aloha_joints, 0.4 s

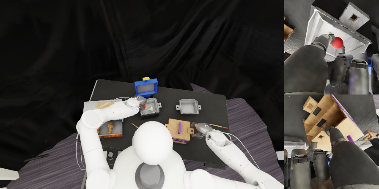R joints 90 -100 -27 123 -95 2 -7, 325 -323 141, 4 27 -96, -99 15 0, 37, tips -44 -75 204, -42 -125 202, -23 -72 106, -6 -78 95, 15 -80 89. L joints 99 -23 -36 80 -68 -1 -22, 529 29 99, -3 -17 -99, 99 -14 0, 19, tips -42 85 197, -41 115 198, -18 76 104, 0 81 93, 21 83 87. Camera 10 32 1243, 48 1 -88, 2 -100 0
[1.729, -0.405, -0.636, 1.405, -1.181, -0.010, -0.383, 0.21, -0.042, 0.085, 0.197, -0.041, 0.115, 0.198, -0.018, 0.076, 0.104, 0.000, 0.081, 0.093, 0.021, 0.083, 0.087, 1.567, -1.753, -0.472, 2.140, -1.659, 0.038, -0.122, 0.39, -0.044, -0.075, 0.204, -0.042, -0.125, 0.202, -0.023, -0.072, 0.106, -0.006, -0.078, 0.095, 0.015, -0.080, 0.089]

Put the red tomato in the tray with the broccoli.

[1.669, -0.379, -0.652, 1.349, -1.201, -0.048, -0.365, 0.32, -0.042, 0.085, 0.197, -0.042, 0.115, 0.198, -0.018, 0.076, 0.104, 0.000, 0.081, 0.093, 0.021, 0.083, 0.087, 1.567, -1.753, -0.472, 2.140, -1.659, 0.038, -0.122, 0.00, -0.044, -0.075, 0.204, -0.042, -0.125, 0.202, -0.023, -0.072, 0.106, -0.006, -0.078, 0.095, 0.015, -0.080, 0.089]
